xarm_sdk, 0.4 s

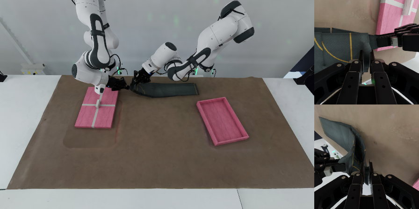R 341 -217 99, -28 68 -68, 4 -70 -71, 11. L 323 -157 122, 5 -62 -78, 8 -78 62, 12. Camera 1056 -56 894, -58 4 -81, 2 100 3
right.set_servo_cartesian([340.9, -216.5, 99.3, -133.7, 9.7, 13.3])
right.set_gripper_position(110)
left.set_servo_cartesian([323.2, -157.0, 121.7, 141.7, 0.8, 5.4])
left.set_gripper_position(113)

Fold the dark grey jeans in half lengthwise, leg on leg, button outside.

right.set_servo_cartesian([347.4, -223.2, 91.5, -134.9, 9.4, 15.6])
right.set_gripper_position(3)
left.set_servo_cartesian([334.2, -156.4, 106.4, 141.3, -0.1, 5.1])
left.set_gripper_position(0)
